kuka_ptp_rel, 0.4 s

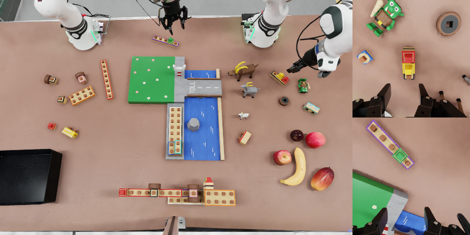R joints 83 3 0 -133 -15 146 -111, 78 26 184, 13 17 -98, -46 88 10, 62. L joints 9 -22 10 -162 -3 126 -22, 274 601 131, -21 -17 -96, 67 -74 -1, 48. Camera 855 34 1047, -33 -1 -94, 0 100 -2

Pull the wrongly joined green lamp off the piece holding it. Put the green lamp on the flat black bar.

R: PTP_REL {A1 4.07, A2 -5.38, A3 -0.72, A4 -8.83, A5 -0.82, A6 4.38, A7 -13.78}
L: GRIP(47.8)
